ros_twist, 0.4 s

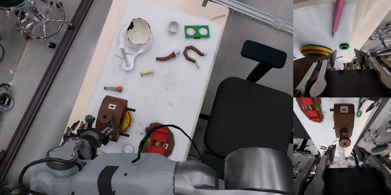R 521 -160 317, 21 -40 -89, 90 44 1, 59. L 624 -70 37, 23 -68 -70, 95 32 0, 56. Camera 399 -233 1037, 8 -11 -99, -78 -62 1

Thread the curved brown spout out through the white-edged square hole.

right_twist: {linear: {x: -0.005, y: 0.009, z: 0.056}, angular: {x: 0.00, y: 0.00, z: 0.00}}
right_gripper: {position: 0.056}
left_twist: {linear: {x: 0.000, y: 0.000, z: 0.000}, angular: {x: 0.00, y: 0.00, z: 0.00}}
left_gripper: {position: 0.056}
